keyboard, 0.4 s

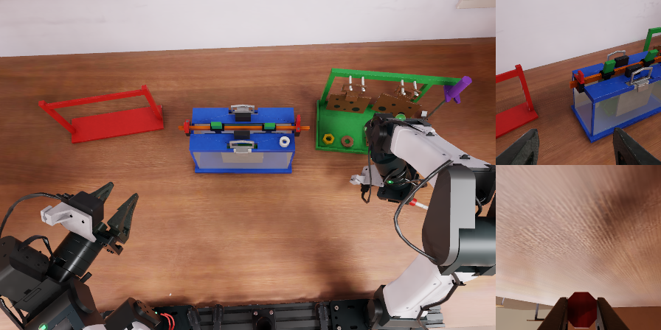R 379 747 198, 54 79 -29, 44 2 90, 17. L -228 549 152, 40 21 89, 91 0 -41, 47. Camera 797, 0 94 35, 100 0 0

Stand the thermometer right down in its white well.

R> a42 r50 w13 i6 q1 j12 x17 L> x1
